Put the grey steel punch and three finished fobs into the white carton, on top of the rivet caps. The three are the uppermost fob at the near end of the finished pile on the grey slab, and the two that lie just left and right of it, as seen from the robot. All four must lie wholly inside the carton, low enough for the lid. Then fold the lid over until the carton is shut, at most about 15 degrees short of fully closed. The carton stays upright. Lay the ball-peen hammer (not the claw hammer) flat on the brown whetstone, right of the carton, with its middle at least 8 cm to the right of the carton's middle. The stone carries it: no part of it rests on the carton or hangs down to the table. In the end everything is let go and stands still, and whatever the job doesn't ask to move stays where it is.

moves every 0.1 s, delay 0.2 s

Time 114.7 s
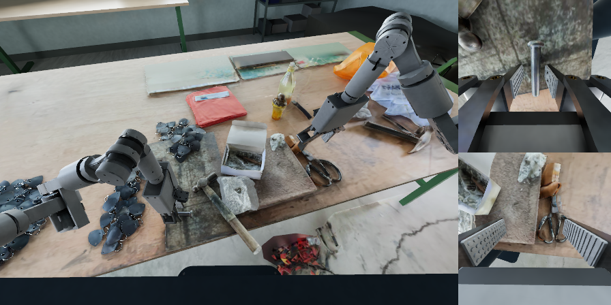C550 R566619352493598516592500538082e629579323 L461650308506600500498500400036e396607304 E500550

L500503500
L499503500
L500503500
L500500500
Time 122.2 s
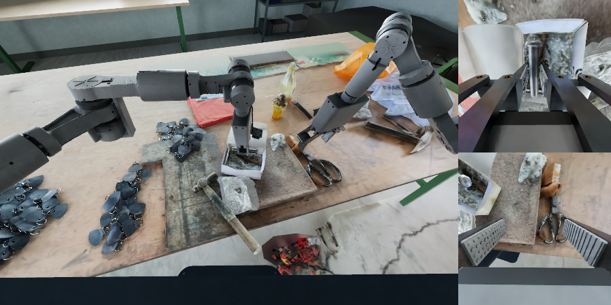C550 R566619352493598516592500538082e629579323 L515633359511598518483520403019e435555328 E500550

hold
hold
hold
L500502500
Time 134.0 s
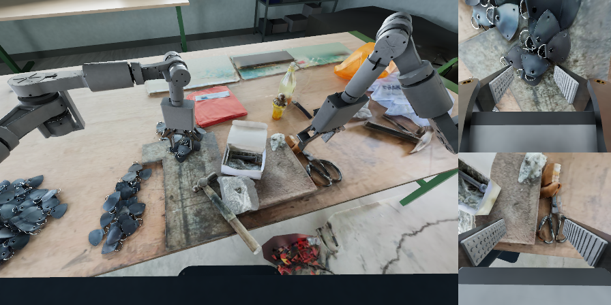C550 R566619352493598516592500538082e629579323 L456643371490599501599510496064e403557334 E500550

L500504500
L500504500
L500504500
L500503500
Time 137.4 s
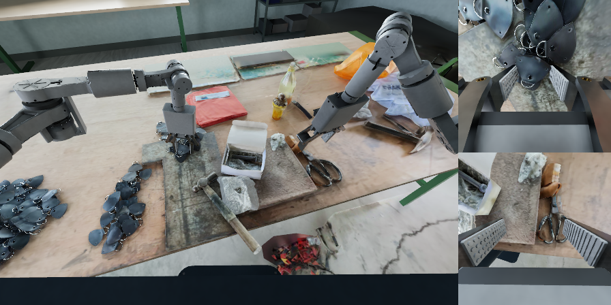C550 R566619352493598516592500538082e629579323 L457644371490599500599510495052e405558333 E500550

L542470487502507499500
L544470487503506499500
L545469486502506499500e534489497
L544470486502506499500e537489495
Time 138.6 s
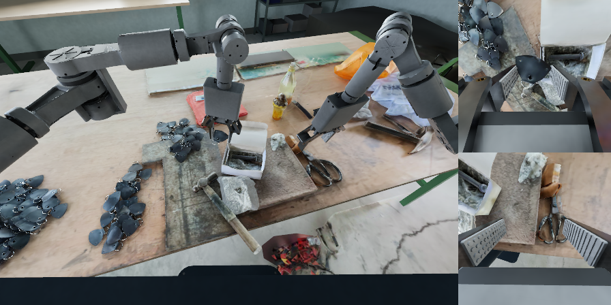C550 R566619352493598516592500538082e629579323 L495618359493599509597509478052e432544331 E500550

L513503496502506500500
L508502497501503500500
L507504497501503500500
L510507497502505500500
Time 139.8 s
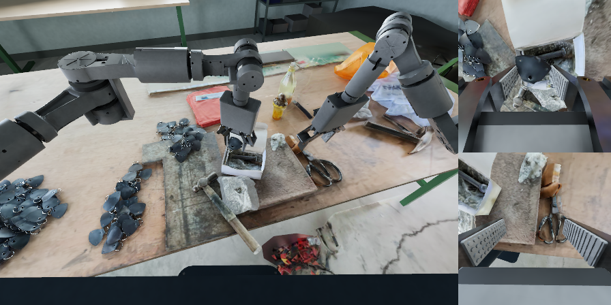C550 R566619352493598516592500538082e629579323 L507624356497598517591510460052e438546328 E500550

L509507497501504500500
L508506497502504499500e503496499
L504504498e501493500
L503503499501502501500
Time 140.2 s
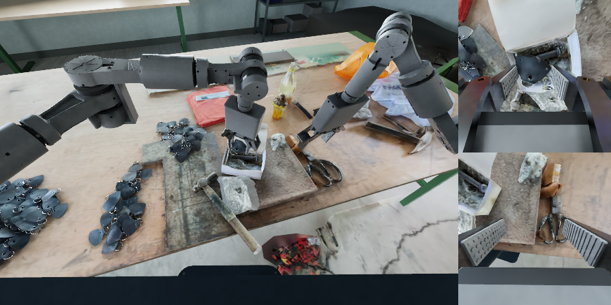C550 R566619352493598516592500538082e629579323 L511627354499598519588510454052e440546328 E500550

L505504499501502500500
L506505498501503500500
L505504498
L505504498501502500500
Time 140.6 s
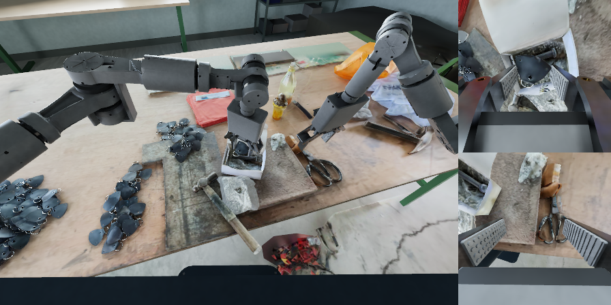C550 R566619352493598516592500538082e629579323 L512629354500598521587511452052e441546327 E500550

L504504498501503499500
L503503498e501494500
L502502499e503492499
L502501501501501501500
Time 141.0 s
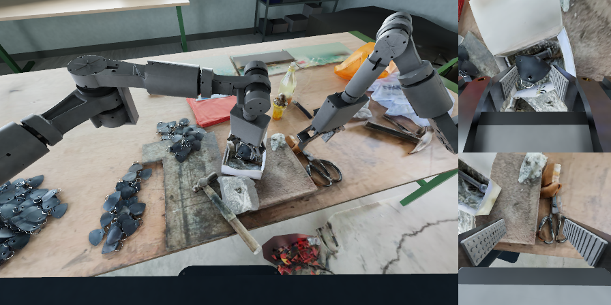C550 R566619352493598516592500538082e629579323 L514631353501598521585510449052e442546327 E500550

L503502500
L503503499500502500500
L503503498
L503503498501502500500
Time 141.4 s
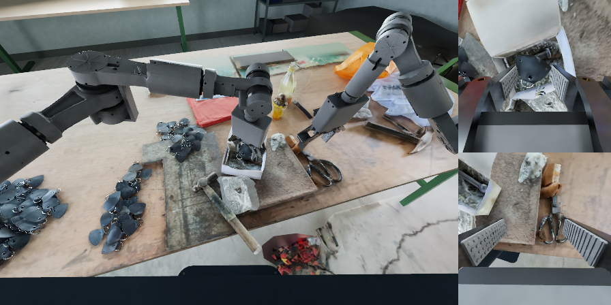C550 R566619352493598516592500538082e629579323 L515631354501597522585511448052e442545326 E500550

L503502499
L503502499500501500500e502494500
L503503499501502500500e502493500
L503502500
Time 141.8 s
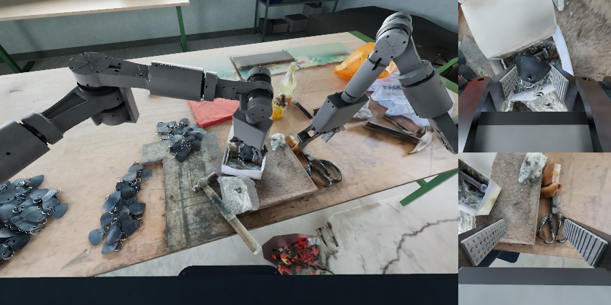C550 R566619352493598516592500538082e629579323 L517632353502597523584511446052e443545326 E500550

L503502499500501500500
hold
hold
hold
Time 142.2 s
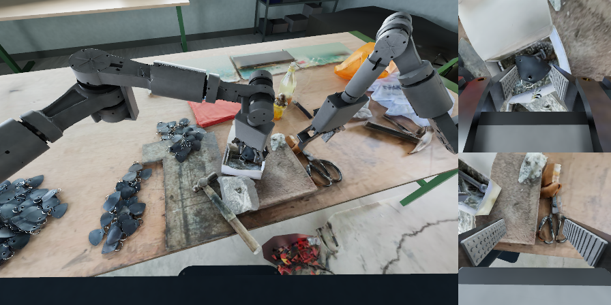C550 R566619352493598516592500538082e629579323 L518633353502597524583512445052e444544326 E500550

hold
L500502500
L500504499
L500504499
L500504499
L500503500
L500504500
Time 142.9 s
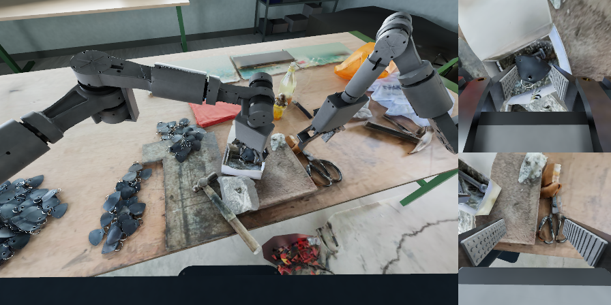C550 R566619352493598516592500538082e629579323 L518634353502597524582512445052e444544325 E500550

L500504500e500496501
L499504500e500495501
L499503501
L500503500
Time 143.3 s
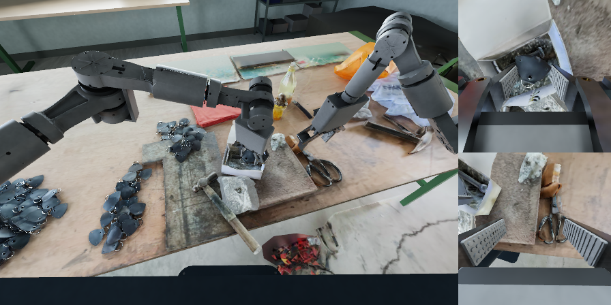C550 R566619352493598516592500538082e629579323 L518636352502597524582512444052e445544325 E500550

L500503500
L500504500
L500504500
L500505499
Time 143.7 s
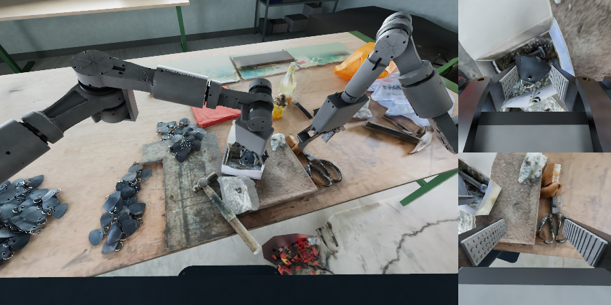C550 R566619352493598516592500538082e629579323 L518637352502597524582512444052e445544325 E500550

L500503500
L500503500e500495500
L500504500e500495500
L500504501
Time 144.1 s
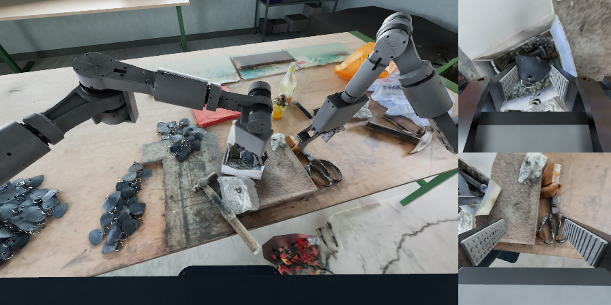C550 R566619352493598516592500538082e629579323 L518639352502597523582511444052e445545325 E500550

L500504500
L500503500
L500503499
L500504499
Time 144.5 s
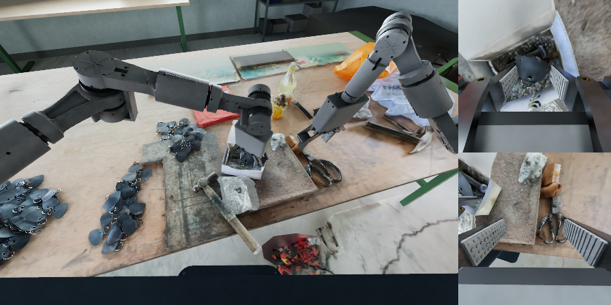C550 R566619352493598516592500538082e629579323 L518640352502597524582512444052e445544325 E500550

L500504500
L500504500
L500503500
L500503500
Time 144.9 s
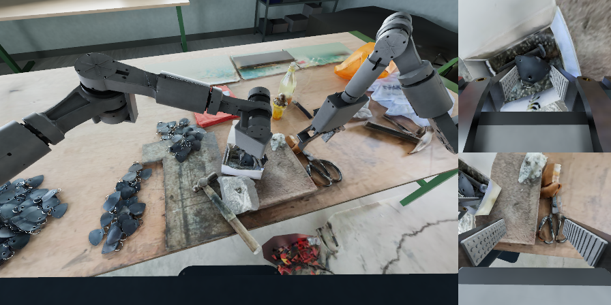C550 R566619352493598516592500538082e629579323 L518642352502597524582512444052e445545325 E500550

L500504500e500496500
L500504500e500495500
L499503501
L499504500
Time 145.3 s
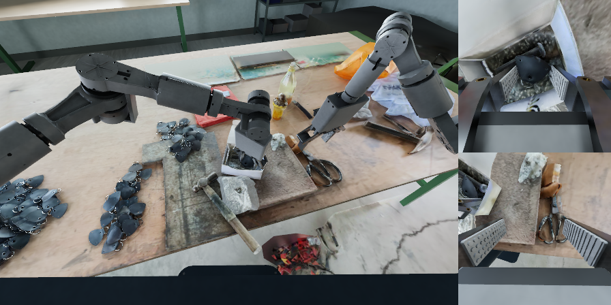C550 R566619352493598516592500538082e629579323 L518643352502597524582512444052e446545325 E500550

L500504500
L500504500
L500500500
L500500500
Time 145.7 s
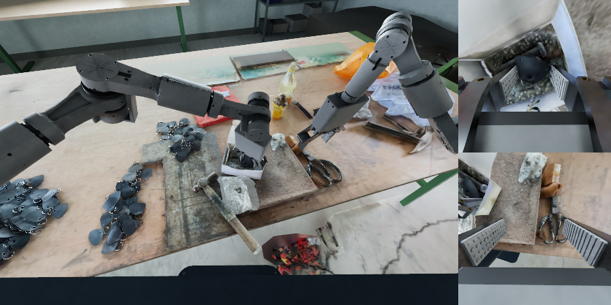C550 R566619352493598516592500538082e629579323 L518644353502597524582512445052e446545324 E500550

hold
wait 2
L500501500500500500514
L500500500500500500510
L500500500500500500507
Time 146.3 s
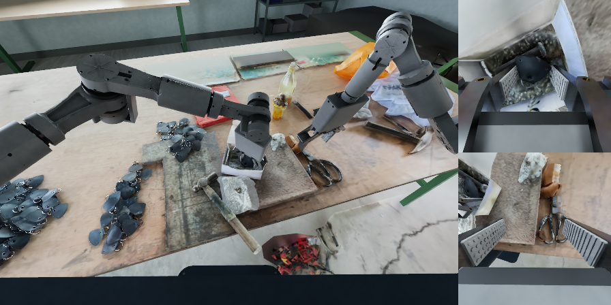C550 R566619352493598516592500538082e629579323 L518644353503597524582511445057e446545324 E500550

hold
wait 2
L500487500
L500474500
L493467503500502500500
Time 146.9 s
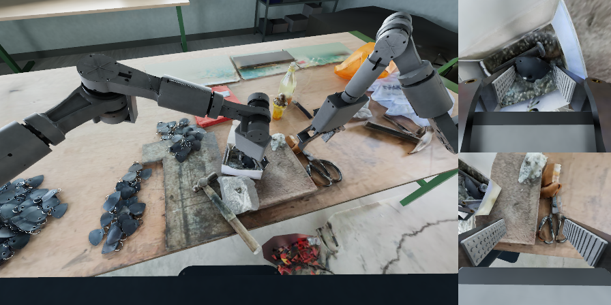C550 R566619352493598516592500538082e629579323 L518643352502597524582512444061e445543325 E500550

L486465506499504500500
L472467509498507501495
L460469513498510501495
L463474513498509501493
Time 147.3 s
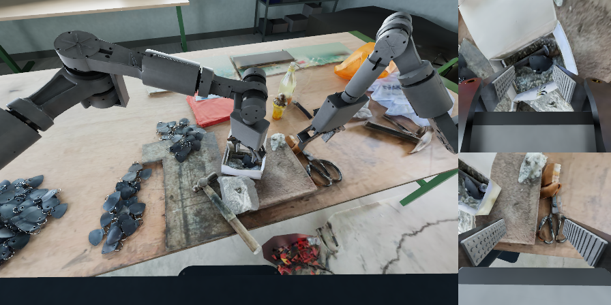C550 R566619352493598516592500538082e629579323 L511628354503598522578511438060e438536328 E500550

L468478511498507501500e464495510
L478486508499505500500e475500507
L487493504499503500500
L487495504499503500500
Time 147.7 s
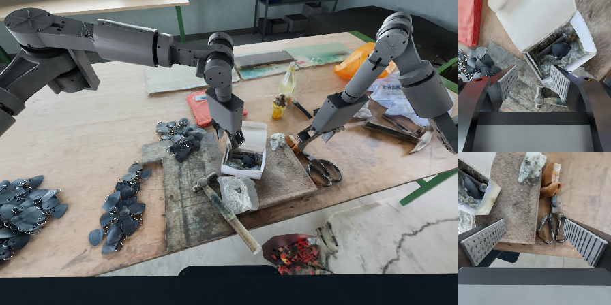C550 R566619352493598516592500538082e629579323 L497619358504598519570511429054e423531333 E500550

L492497503
L491499503499502500500
L488500503499504501500
L487500504499504501500
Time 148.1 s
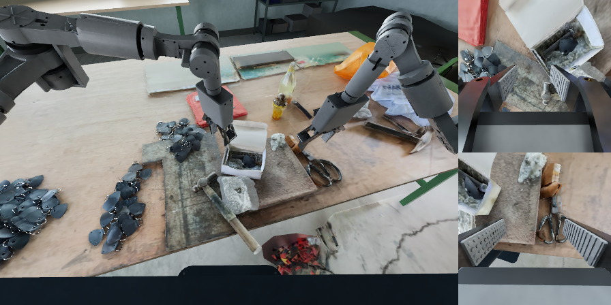C550 R566619352493598516592500538082e629579323 L493618359505598517567510426054e418531334 E500550

L491500503
L491502503499503500500
L489504503499505501500
L487504504499504501500
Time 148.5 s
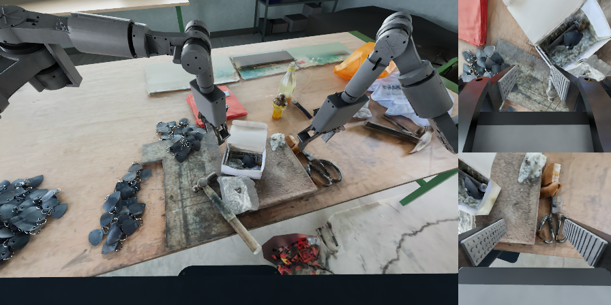C550 R566619352493598516592500538082e629579323 L488618361504599516562510422054e414531335 E500550

L491503502
L491504502499502500495e491508501
L489506503499504500495e489510501
L488507503499504500500
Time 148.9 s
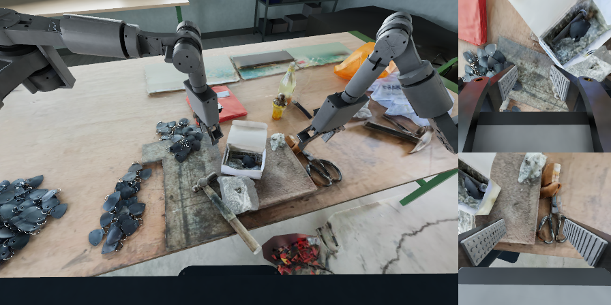C550 R566619352493598516592500538082e629579323 L483620362504599514557509419050e409533335 E500550

L491504502
L492504503499503501500
L490505504499504501500
L488506503499504500500
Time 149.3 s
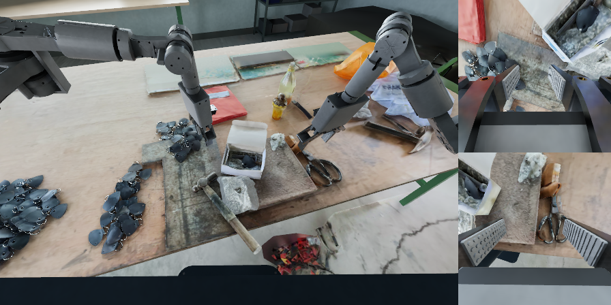C550 R566619352493598516592500538082e629579323 L479622363504599513553509416048e405535335 E500550

L491504502
L491504502499502501500
L489505503499504501500
L488506504499504500500
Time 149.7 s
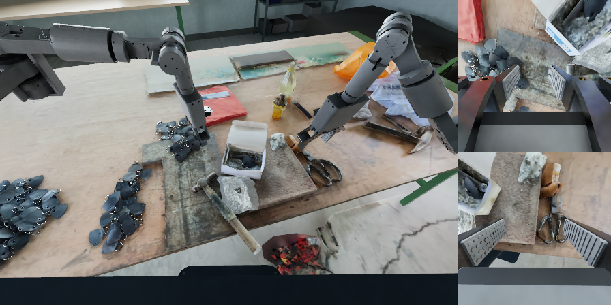C550 R566619352493598516592500538082e629579323 L475623364504599512549508413048e401536335 E500550

L491505503
L491504502499502501500
L489505503499504501500
L488506504499504500500
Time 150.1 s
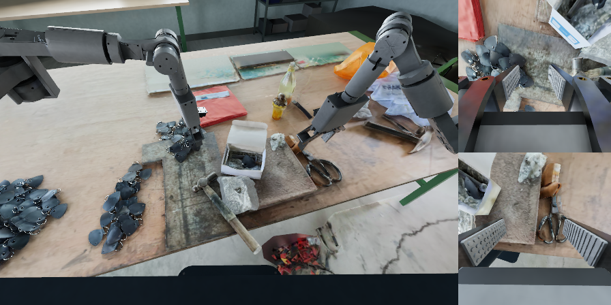C550 R566619352493598516592500538082e629579323 L471626365504599510545507411048e398538335 E500550

L491505502
L491504502500503501500
L489505503499505501500
L488506504499504501500e492510499
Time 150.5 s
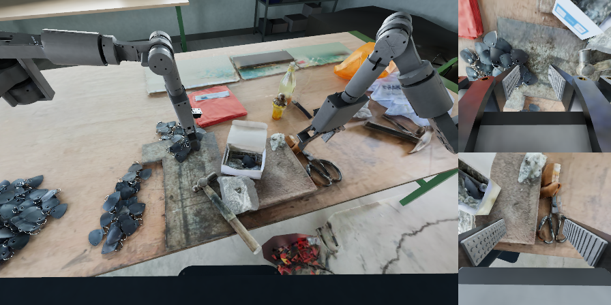C550 R566619352493598516592500538082e629579323 L466628366504600509540507408048e395539335 E500550

L492504503e494509499
L493505501499502500500
L489505503499504500500
L487506504499504500500
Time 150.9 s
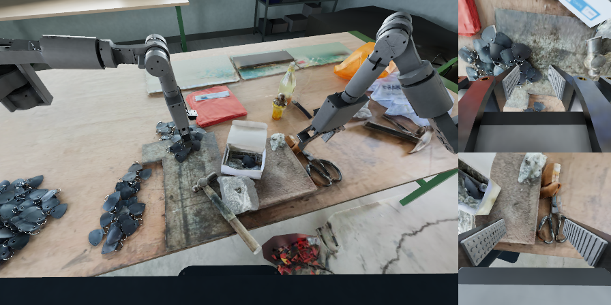C550 R566619352493598516592500538082e629579323 L462630367503600508535506406048e392541335 E500550

L491504502
L492504502499503501496
L489506503498504501500
L488506504499504501500
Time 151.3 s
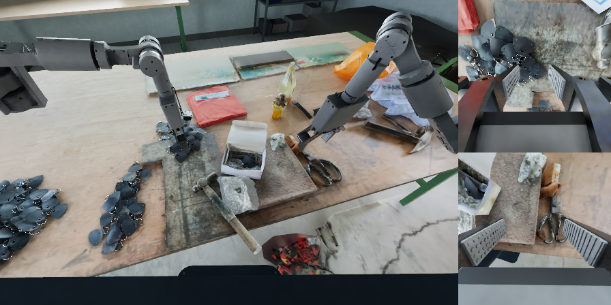C550 R566619352493598516592500538082e629579323 L457632369503600506529505404046e389543334 E500550

L491504503
L492504502499502500500
L489505503499504500500
L488506503499504501500
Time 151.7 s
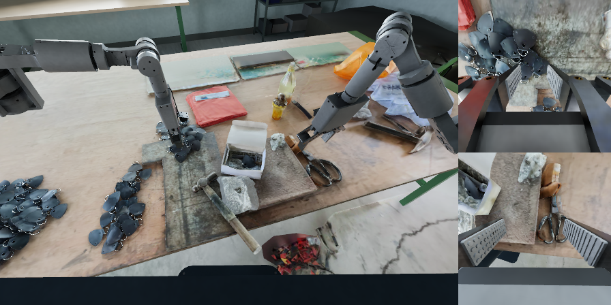C550 R566619352493598516592500538082e629579323 L453634370502600505525504403043e387544334 E500550

L492504502
L492504502499502500500
L490505503499504500500
L490505503499503500500
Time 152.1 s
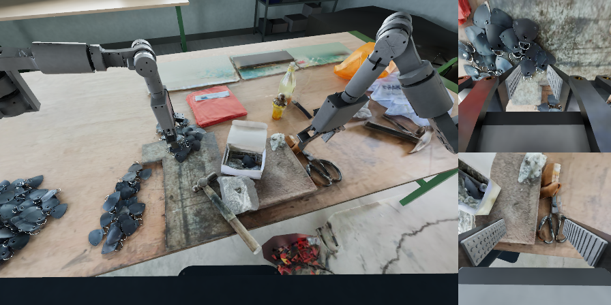C550 R566619352493598516592500538082e629579323 L449635371502600503520503402043e385545333 E500550

L491505502499503500500
L494503501
L495502501500501501500
L494503502500502501500
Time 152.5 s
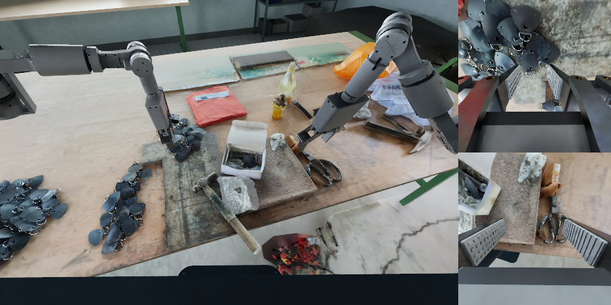C550 R566619352493598516592500538082e629579323 L446637372502600502516502401043e383546333 E500550

L494503502499502500500e497507499
L494503502499502500500e497507499
L495503501
L495502501500501500500
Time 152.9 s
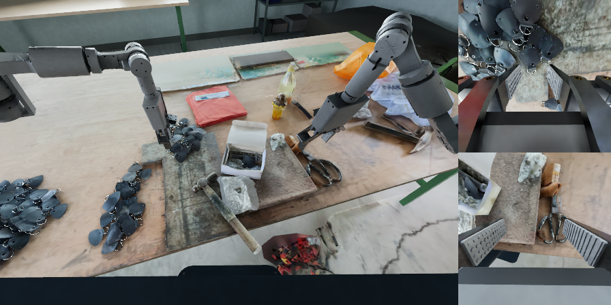C550 R566619352493598516592500538082e629579323 L442639373501600501512501401043e381547332 E500550

L496502501500502500500
L497502501
L498503501
L498504501
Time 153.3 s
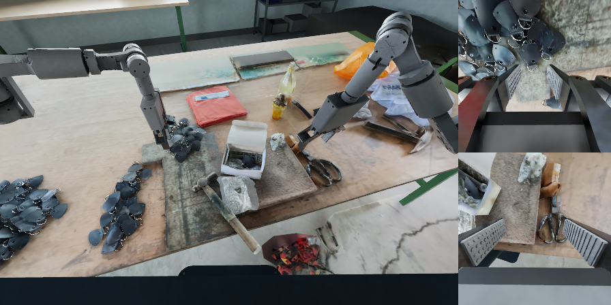C550 R566619352493598516592500538082e629579323 L441639373501600501510501401043e381548332 E500550

L498503500499501501500
L498503500
L498504501
L498504501
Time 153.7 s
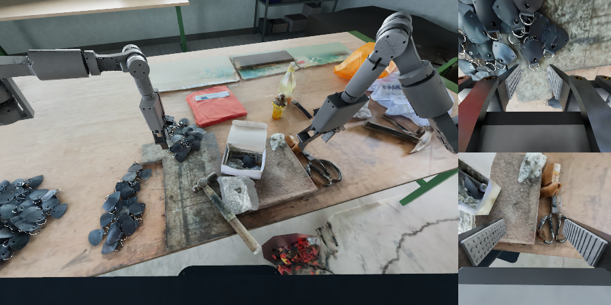C550 R566619352493598516592500538082e629579323 L440640374500600500510500401043e381548332 E500550

L498504500500501500500
L498504500
L498504501
L498502500
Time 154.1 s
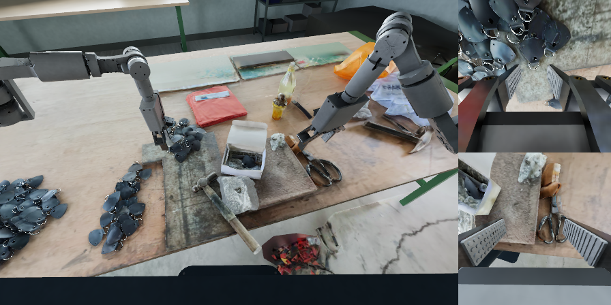C550 R566619352493598516592500538082e629579323 L439642374500600500509500400043e381549332 E500550

hold
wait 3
L500502500500501500500
L500504501500502500500
L500505501
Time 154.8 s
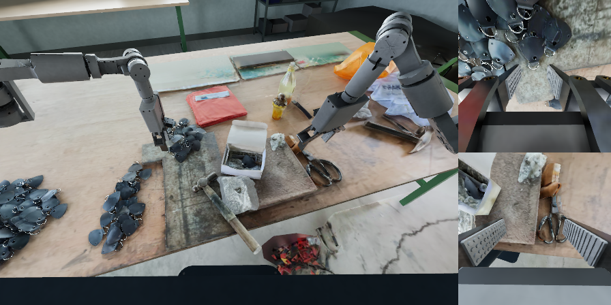C550 R566619352493598516592500538082e629579323 L439643374500600500508500400043e380550332 E500550

L499504500500501500500
L499503500
L500503500500501500500
L500504500
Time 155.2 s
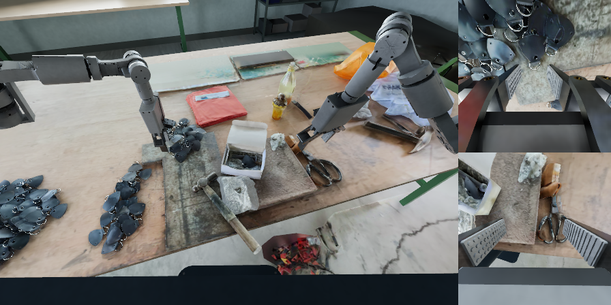C550 R566619352493598516592500538082e629579323 L438644374501600500507500400043e380550332 E500550

L500505500500502500500
L500504500
L499503500
L499503501
